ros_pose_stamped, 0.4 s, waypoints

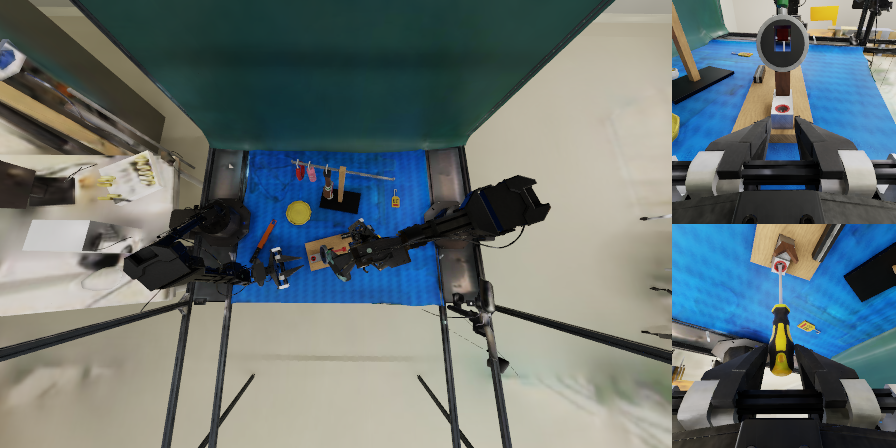R -85 -122 196, 28 -36 -89, 81 59 2, 28. L -160 143 60, 27 -96 -10, -96 -28 0, 20. Camera -158 7 802, 20 0 -98, 1 -100 0
right_pose: {position: {x: -0.0850, y: -0.1216, z: 0.1958}, orientation: {x: 0.441, y: 0.866, z: -0.098, w: 0.212}}
right_gripper: {position: 0.0275}
left_pose: {position: {x: -0.1596, y: 0.1431, z: 0.0603}, orientation: {x: 0.593, y: -0.446, z: 0.534, w: 0.405}}
left_gripper: {position: 0.0198}

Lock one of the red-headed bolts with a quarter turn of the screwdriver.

right_pose: {position: {x: -0.0858, y: -0.1189, z: 0.1908}, orientation: {x: 0.572, y: 0.786, z: -0.138, w: 0.189}}
right_gripper: {position: 0.0142}
left_pose: {position: {x: -0.1595, y: 0.1428, z: 0.0601}, orientation: {x: 0.593, y: -0.446, z: 0.534, w: 0.405}}
left_gripper: {position: 0.0192}
